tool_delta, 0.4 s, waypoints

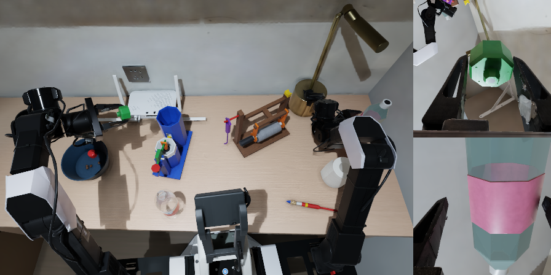R 509 753 438, 96 18 22, -22 -2 97, 83. L -256 545 364, 84 33 43, -33 -33 89, 36. Camera 851, -4 88 46, 100 5 0

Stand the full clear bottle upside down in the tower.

R497505436489511520501 L500500500500500500480
